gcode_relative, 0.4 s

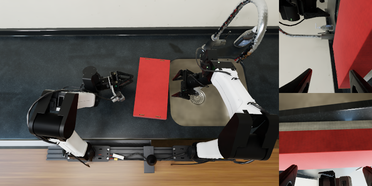R 308 -160 104, 4 62 -78, -100 9 2, 80. L 347 50 105, 25 -96 -13, 1 13 -99, 50. Camera 90 1 780, 26 1 -96, 0 -100 -1

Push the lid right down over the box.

T1 G91 G1 X3.4 Y27.1 Z20.8 A-11.3 B0.6 C4.0 S80.3
T2 G91 G1 X0.0 Y0.0 Z0.0 A0.0 B0.0 C0.0 S49.9
